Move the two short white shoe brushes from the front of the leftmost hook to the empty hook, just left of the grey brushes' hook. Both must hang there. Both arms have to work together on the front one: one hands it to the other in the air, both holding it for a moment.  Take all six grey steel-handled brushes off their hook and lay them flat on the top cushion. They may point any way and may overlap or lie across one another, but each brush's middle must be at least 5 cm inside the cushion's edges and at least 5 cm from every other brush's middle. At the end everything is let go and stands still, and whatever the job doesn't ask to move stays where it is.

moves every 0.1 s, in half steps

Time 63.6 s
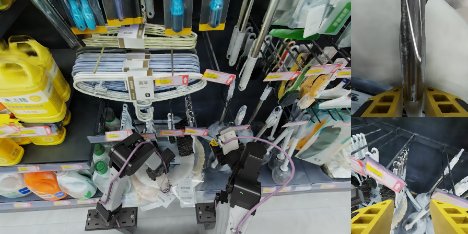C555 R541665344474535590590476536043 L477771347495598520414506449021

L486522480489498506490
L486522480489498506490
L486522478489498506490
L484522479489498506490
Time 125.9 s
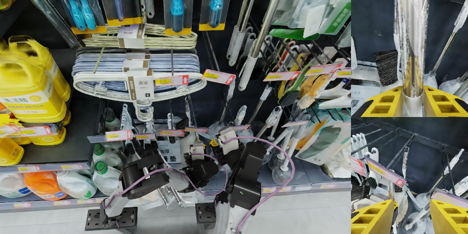C555 R541665344474535590590476536043 L527714363504518598598478500021

L499480482
L499482486
L499486494
L496490501
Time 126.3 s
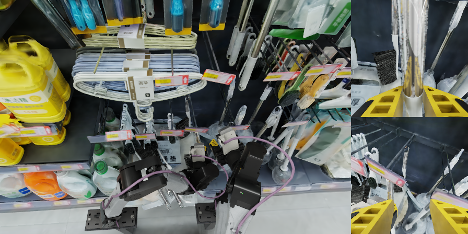C555 R541665344474535590590476536043 L528712360506518598598479498021

L493494505
L493494507
L495494507
L497494505
L498494502
L498494502
L498494502
L498494502
L498494502
L498494502
L500494502
L500496502
L500496502
L500496502
L515502495505520485490
L533508490509542474490
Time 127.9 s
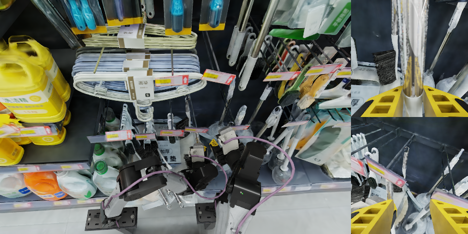C555 R541665344474535590590476536043 L528712360509516598597476495021

L534528465506562479490
L536544442504574487490
L543554427497574529490
L557554422495572564490
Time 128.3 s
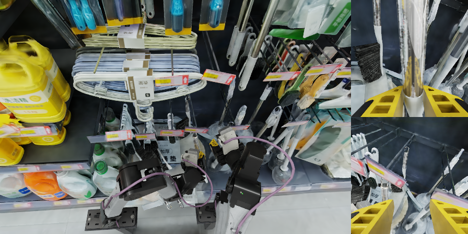C555 R541665344474535590590476536043 L528717355535516592592475469021

L571538434500568598490
L575526442502568624490
L573528452503570628490
L561538456501572628490
